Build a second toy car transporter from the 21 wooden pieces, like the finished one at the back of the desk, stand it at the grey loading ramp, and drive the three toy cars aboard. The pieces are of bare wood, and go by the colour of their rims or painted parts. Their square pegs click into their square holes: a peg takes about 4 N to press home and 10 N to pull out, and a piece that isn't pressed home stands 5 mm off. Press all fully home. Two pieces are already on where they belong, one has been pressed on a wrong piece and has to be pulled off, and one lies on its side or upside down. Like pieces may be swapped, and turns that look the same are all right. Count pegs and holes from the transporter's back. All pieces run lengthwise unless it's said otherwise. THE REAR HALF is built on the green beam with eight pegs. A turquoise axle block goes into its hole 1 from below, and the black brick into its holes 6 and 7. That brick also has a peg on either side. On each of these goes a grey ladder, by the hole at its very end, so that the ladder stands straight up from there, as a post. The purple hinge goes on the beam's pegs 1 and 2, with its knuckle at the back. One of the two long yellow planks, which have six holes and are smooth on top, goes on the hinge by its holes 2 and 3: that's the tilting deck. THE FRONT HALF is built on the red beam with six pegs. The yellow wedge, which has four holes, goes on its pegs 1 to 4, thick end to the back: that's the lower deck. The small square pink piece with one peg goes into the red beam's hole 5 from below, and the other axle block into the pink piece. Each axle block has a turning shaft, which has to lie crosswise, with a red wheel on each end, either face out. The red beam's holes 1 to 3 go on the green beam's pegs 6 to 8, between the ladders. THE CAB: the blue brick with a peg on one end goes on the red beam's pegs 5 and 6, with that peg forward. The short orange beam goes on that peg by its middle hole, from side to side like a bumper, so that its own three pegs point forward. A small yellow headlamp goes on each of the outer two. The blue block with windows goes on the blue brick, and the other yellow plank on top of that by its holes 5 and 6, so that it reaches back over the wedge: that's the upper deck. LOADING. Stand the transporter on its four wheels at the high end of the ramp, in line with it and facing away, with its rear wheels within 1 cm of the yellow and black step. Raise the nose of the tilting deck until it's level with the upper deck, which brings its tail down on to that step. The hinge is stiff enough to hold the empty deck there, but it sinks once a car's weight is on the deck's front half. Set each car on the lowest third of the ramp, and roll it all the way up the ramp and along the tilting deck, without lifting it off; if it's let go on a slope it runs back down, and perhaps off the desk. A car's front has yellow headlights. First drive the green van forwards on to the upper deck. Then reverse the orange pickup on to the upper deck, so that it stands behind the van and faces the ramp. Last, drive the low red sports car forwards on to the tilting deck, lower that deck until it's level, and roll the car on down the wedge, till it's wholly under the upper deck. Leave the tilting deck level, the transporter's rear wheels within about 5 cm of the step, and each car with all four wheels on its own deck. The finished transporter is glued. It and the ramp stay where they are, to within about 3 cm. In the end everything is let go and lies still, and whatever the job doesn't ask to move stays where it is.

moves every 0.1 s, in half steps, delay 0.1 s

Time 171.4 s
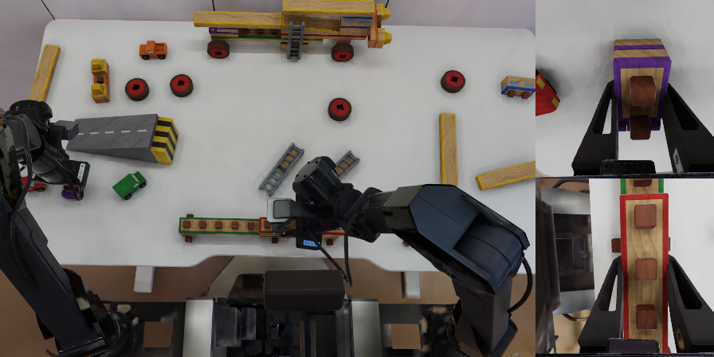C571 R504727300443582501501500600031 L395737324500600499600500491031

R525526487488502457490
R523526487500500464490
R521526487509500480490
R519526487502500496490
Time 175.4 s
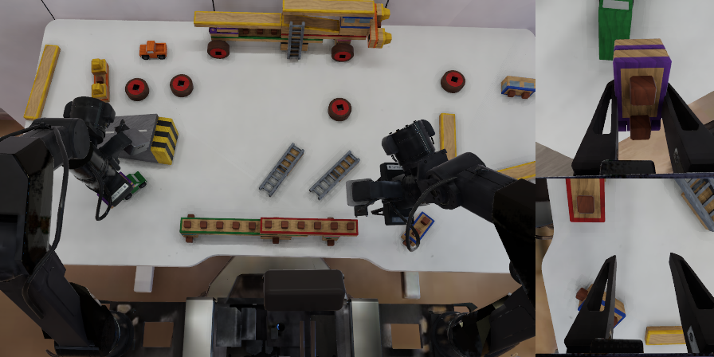C571 R549713311472595514495484599043 L424720316499600500574500433031

R563496525504500492500 L531484479498520500490
R575494529504502490500 L539482478498526500490
R551494524504502494500 L527484481500518500490
R551494524504502494500 L527484483500516500490
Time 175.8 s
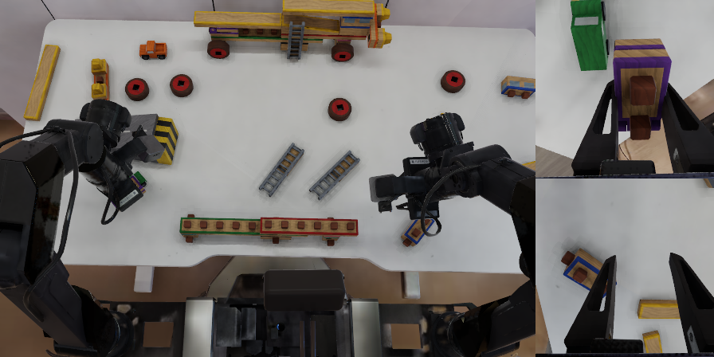C571 R560713313478597514492484598043 L430718313499600499565500424031

R563498527502500492500 L531484479500520500490
R577498529502502490500 L537484478500526500490
R555500524502502494500 L527484483500518500490
R555500522500502494500 L527486481500516500490
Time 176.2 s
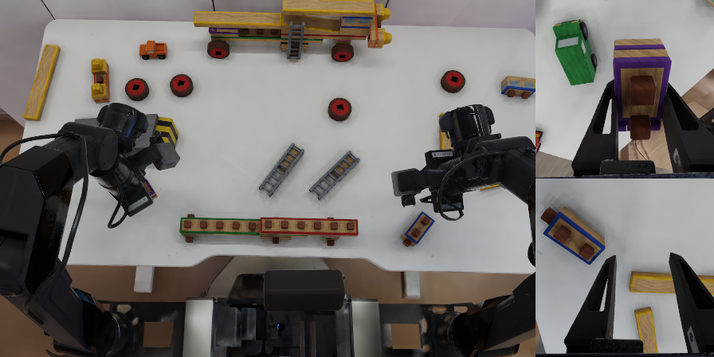C571 R572713316484598514489484598043 L436717311500600500555500416031

R565502525500498492500 L531486481500520500490
R577504529498500492500 L537484480500526500490
R555502522 L525486483500518500490
R555502522500502494500 L525486483500518500490
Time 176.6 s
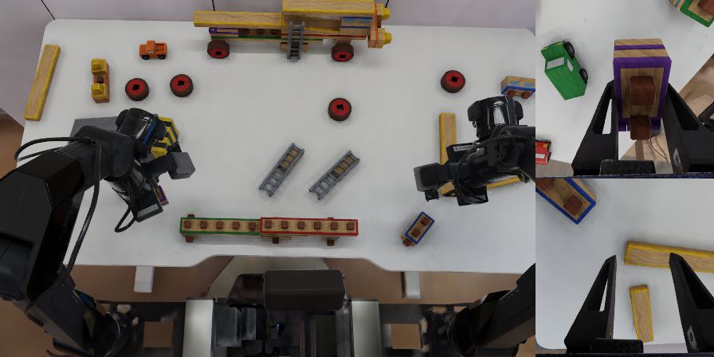C571 R583714319488599512486486598043 L442716309499600499543500410031

R567504525498498492500 L531486483500520500490
R579506530498500492500 L537486480500524500490
R557506523 L527488485500518500490
R557504521498500496500 L525488483500518500490
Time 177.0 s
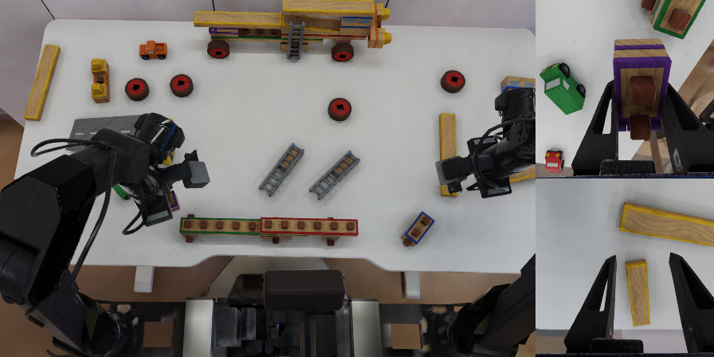C571 R595715323493599510483489598043 L448715307500600499531500405031

R567506523496496494500 L531488483500522500490
R581508530496500494500 L537490480500526500490
R557508521 L525490485500518500490
R553508520498500498500 L523494483500518500490
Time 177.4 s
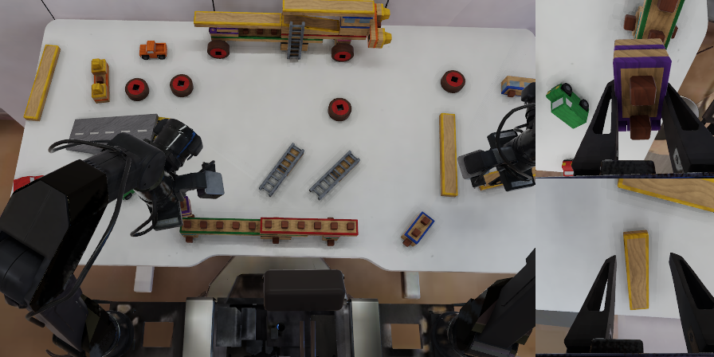C571 R606716326496600506480494598043 L454714305500600500518500402031

R555508518496498496500 L525494483500518500490
R559508523496500496500 L527496483500518500490
R549508518 L523496487500516500490
R537506516500500498500 L515494489500512500490
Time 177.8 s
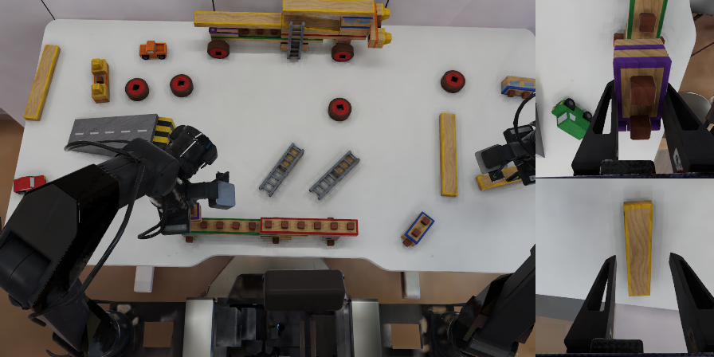C571 R615717328498600502478498598043 L459715303500600500507500400031

R530508511 L510500490500508500490
R522512511500500498500 L506506492500506500490
R520512511 L504508492498506502490
R518512511 L500508490
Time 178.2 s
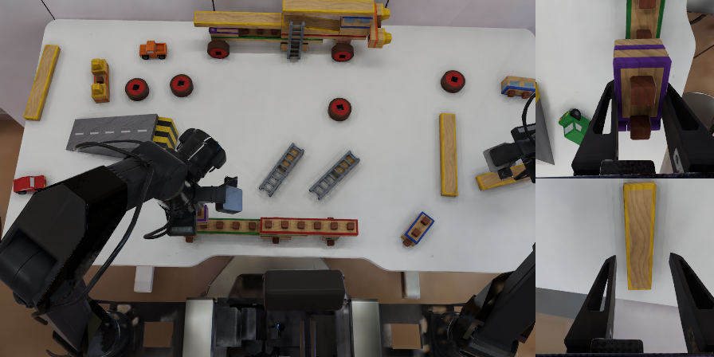C571 R620719329499600500477500597043 L461716303501600501502501400031

R520510509 L500506490498504502490
R520510509502500498500 L500506490500504500490
R520510511 L500506490500506500490
R514506511 L498502490
